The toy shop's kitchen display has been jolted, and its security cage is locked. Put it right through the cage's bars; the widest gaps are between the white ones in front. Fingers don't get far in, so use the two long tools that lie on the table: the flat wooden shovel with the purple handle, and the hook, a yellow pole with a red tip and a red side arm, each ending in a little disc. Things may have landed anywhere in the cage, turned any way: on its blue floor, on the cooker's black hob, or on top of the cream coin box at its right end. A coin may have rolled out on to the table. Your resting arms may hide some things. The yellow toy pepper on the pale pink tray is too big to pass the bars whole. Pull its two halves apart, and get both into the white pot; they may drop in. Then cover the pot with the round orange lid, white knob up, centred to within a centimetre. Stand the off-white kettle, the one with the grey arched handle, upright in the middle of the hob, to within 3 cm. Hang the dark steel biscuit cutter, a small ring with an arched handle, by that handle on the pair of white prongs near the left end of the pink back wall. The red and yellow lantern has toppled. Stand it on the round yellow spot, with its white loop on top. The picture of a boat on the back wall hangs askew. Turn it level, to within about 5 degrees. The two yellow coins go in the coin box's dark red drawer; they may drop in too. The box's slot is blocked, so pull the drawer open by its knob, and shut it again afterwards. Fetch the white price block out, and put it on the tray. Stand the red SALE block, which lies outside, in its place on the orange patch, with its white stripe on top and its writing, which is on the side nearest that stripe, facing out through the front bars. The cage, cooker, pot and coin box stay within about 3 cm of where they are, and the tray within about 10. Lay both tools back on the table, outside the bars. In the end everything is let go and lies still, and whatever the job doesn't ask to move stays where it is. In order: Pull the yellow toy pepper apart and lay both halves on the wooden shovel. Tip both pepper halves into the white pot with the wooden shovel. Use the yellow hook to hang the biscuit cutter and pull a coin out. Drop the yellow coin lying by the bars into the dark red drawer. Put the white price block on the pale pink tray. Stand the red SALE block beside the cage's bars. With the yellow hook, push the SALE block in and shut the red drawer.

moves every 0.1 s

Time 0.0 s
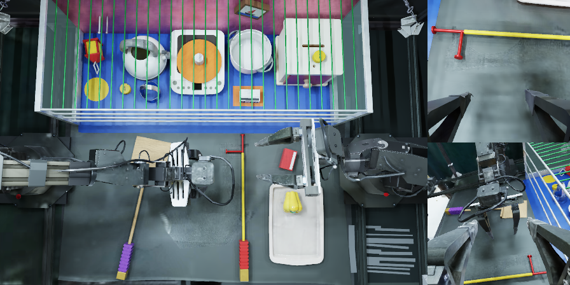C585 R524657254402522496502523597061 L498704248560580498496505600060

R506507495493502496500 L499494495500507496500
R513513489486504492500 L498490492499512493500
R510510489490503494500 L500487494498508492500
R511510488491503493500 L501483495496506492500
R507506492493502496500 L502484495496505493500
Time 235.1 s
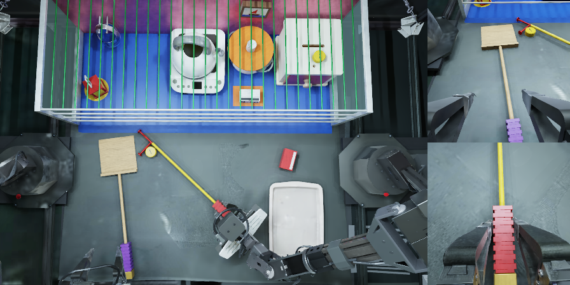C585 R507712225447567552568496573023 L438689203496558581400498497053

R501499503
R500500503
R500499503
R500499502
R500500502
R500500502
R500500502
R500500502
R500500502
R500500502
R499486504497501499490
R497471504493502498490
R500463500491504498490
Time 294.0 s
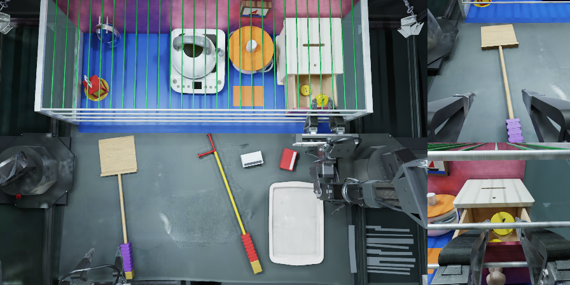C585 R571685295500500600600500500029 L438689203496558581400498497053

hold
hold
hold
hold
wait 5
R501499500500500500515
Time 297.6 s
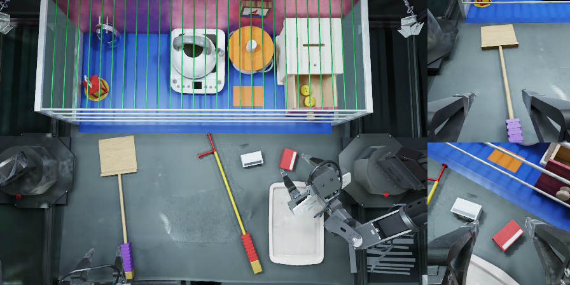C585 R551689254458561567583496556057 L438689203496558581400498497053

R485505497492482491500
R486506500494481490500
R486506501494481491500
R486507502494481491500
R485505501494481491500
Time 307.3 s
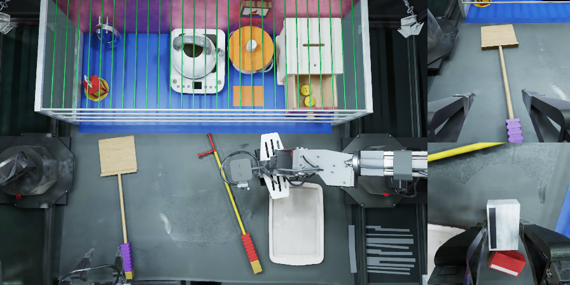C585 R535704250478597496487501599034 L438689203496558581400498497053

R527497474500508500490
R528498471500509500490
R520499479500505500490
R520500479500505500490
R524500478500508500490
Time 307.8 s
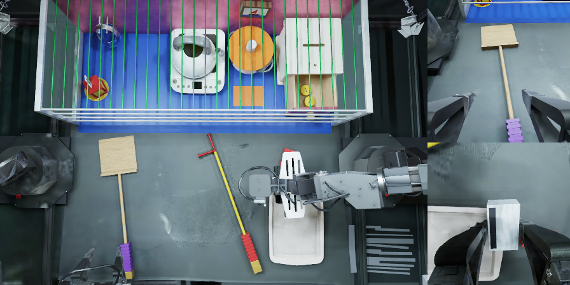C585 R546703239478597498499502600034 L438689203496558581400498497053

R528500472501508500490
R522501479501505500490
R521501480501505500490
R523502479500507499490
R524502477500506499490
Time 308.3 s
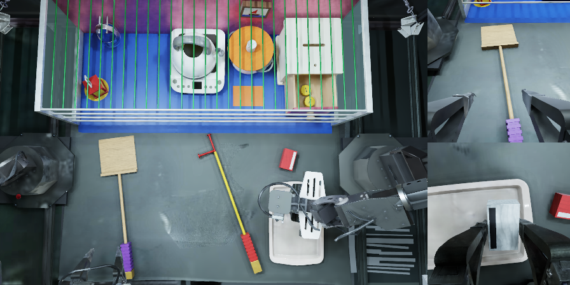C585 R556703228478598500511503599034 L438689203496558581400498497053

R517502485501503500490
R511509493502502499490
R507515497502502499490
R506517497
R505513498502501498490
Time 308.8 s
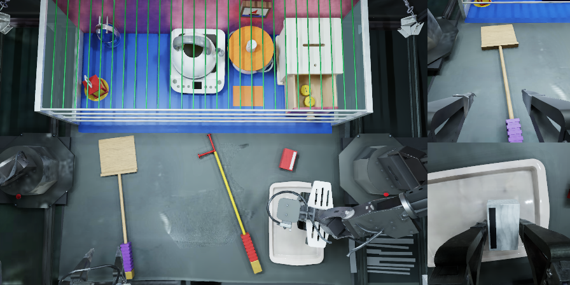C585 R561707224478598501514502599034 L438689203496558581400498497053

R503512501
R501512502
R501512501
R501512501
R501511502
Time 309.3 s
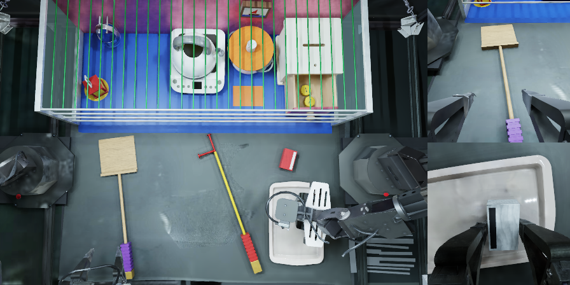C585 R561711223479598502515501599034 L438689203496558581400498497053

R501509502
R501507503
R501505504
R501504504
R501504504
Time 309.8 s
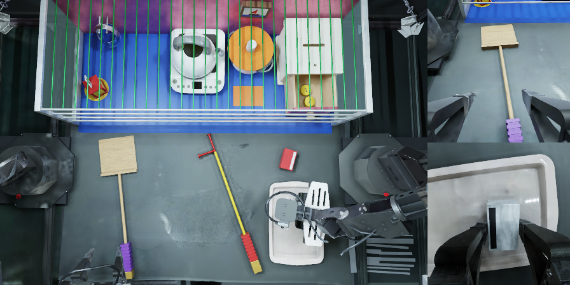C585 R561712223479598502515501599034 L438689203496558581400498497053

R501503503
R501503503
R501503503
R501503504
R501503503
R501503503
R501503504
R501503504
R501503504
R500503503
R500503503
R500502503
R500502503
R500502503
R500502503
R500502503
R500502503
R500501502
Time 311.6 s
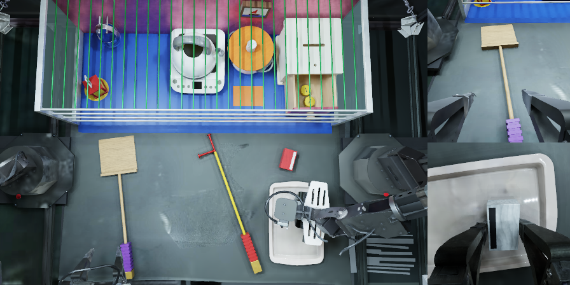C585 R561713224479598503514500599034 L438689203496558581400498497053

hold
hold
hold
R500500501500501500521
R500500501500501500521
R501500500500500500516
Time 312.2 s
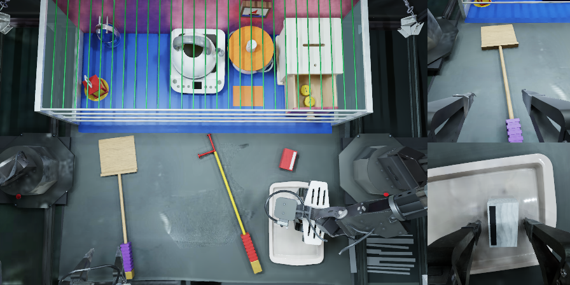C585 R561713224480598503515500599053 L438689203496558581400498497053

hold
hold
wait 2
R498484498499500501500
R495468497498500502500
R494462501499494502500
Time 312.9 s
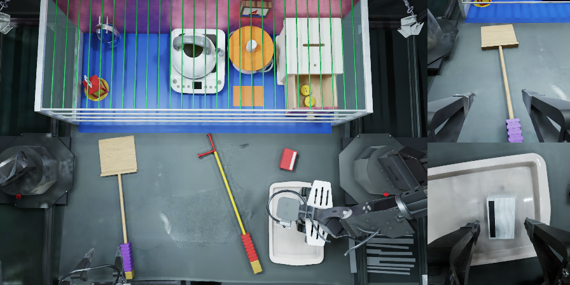C585 R561708224479598502514500599054 L438689203496558581400498497053

R494464506500489501500
R495478513501485499500
R496490516501483498500
R495496516501481498500
R495497515500481499500
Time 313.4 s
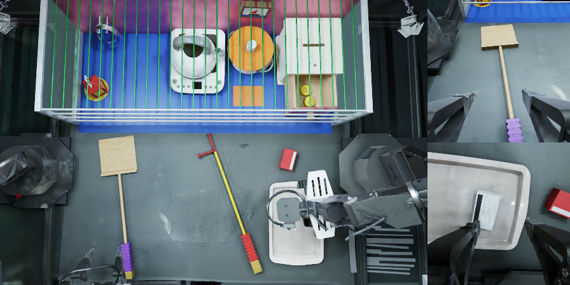C585 R561702230482598500489498599054 L438689203496558581400498497053

R494497515500481498500
R493498515501481498500
R493499515501481498500
R493499515501480498500
R493498516501480498500
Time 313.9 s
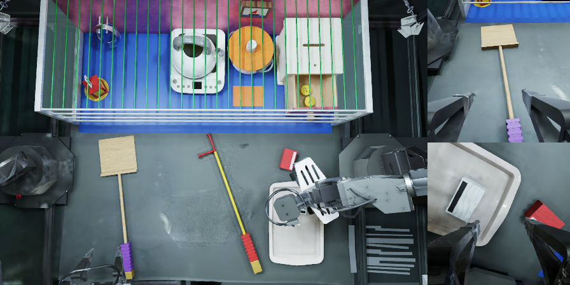C585 R560702239486599497454496589054 L438689203496558581400498497053

R493497516501480498500
R492497515500481498500
R492497515500481498500
R493497516500480498500
R493498516501480498500
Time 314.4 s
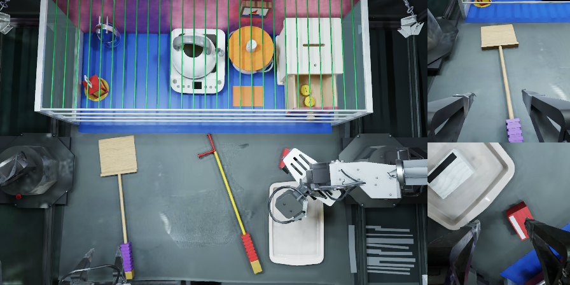C585 R558702246492600496427497569054 L438689203496558581400498497053

R493498516501481498500
R493497516501480498500
R493497516501481499500
R494498515501483499500
R494498511500488499500
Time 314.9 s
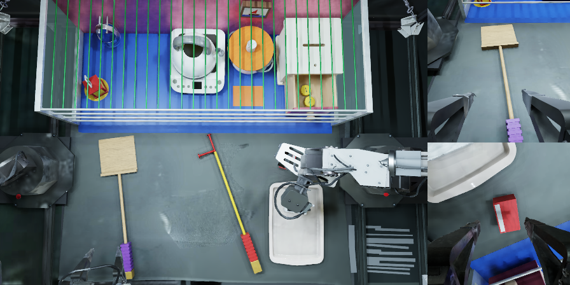C585 R557703253496600496410498544054 L438689203496558581400498497053

R495497509500490499500
R495497508500490499500
R495498508500490499500
R495498508500491499500
R496499505500494500500
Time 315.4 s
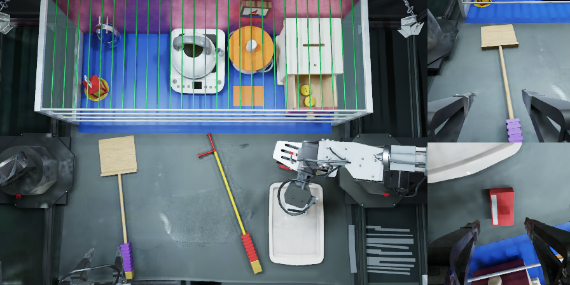C585 R557703257499600497405500530054 L438689203496558581400498497053

R499500502
hold
hold
hold
hold
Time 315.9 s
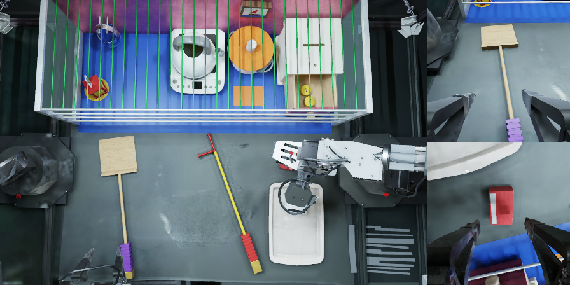C585 R557703257498600497404499529054 L438689203496558581400498497053

hold
hold
hold
hold
R499509501
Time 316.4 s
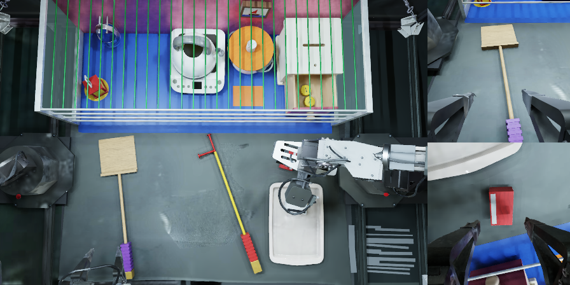C585 R556703257498600496404499529054 L438689203496558581400498497053

R500518502
R500521502
R501519502
R501517501
R501515500
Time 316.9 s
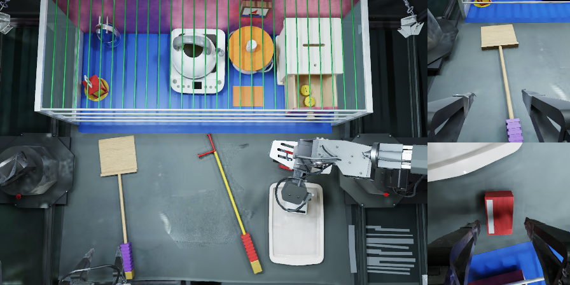C585 R556710258498600497404499529054 L438689203496558581400498497053

R502513499
R503512499
R502511498
R502511499
R502509499
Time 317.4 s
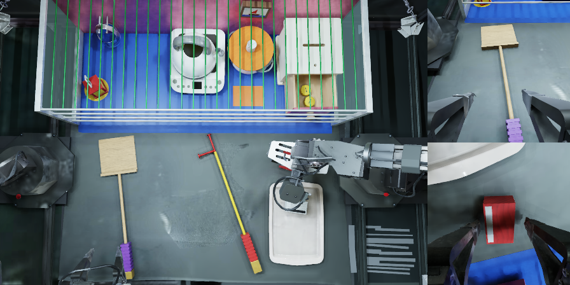C585 R556714258497600497404499529054 L438689203496558581400498497053

R503506499
R503504499
R503503499
R502502500
R502503499
R502502499
R502502500
R502502499
R502502499
R502502499
R502502500
R502502500
R502502499
R502502499
R502502499
R502502500
R502502500
R502502499
R502502499
R502502499
R502502499500500498464
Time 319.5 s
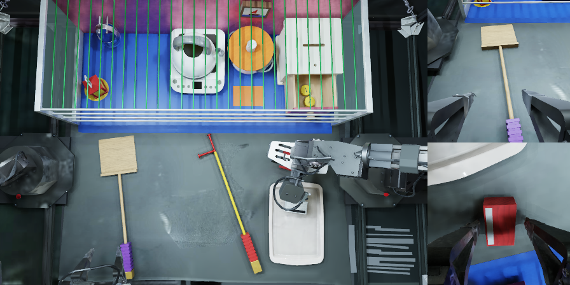C585 R556715258498600497404499529048 L438689203496558581400498497053

R502502499500500498464
R502502500500500499477
R501501500500500500485
R501501499500500499485
R501501500500500499485
R499486498
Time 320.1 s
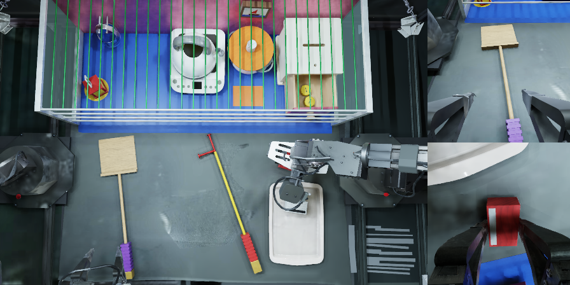C585 R556714258499600496404500529034 L438689203496558581400498497053

R497470496500500501490
R490467496501507502490
R484471497501514502490
R482486498500518501490
R481495499500520500490
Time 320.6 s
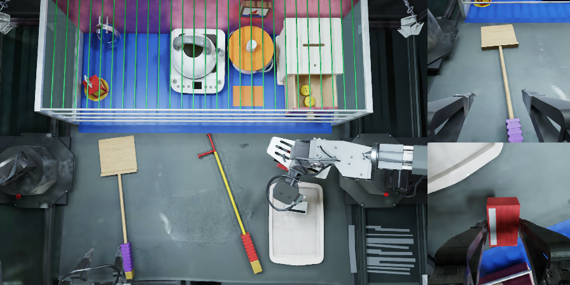C585 R553705258499600497411500546034 L438689203496558581400498497053

R480500499500521500490
R480500499500521500490
R479499498501521501490
R478498499501521501490
R479498498501521501490
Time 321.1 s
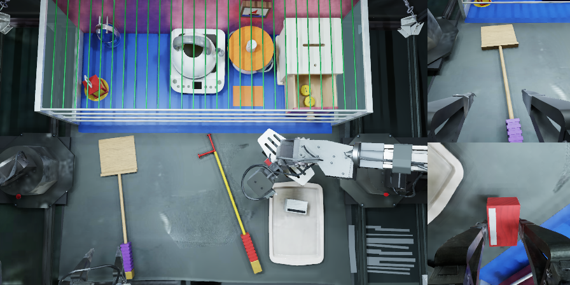C585 R546706258499600497433501575034 L438689203496558581400498497053

R479498499501521501490
R479498499501521501490
R478498499500521501490
R478498499500521501490
R479498499501521501490
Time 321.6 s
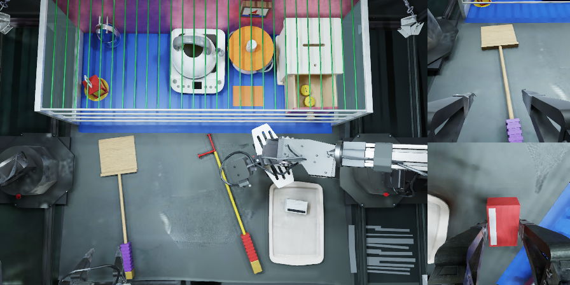C585 R540706258499600498460501592034 L438689203496558581400498497053

R478497499501521502490
R478497498501521502490
R478497498501521502490
R478497498501521502490
R481505498501516502490
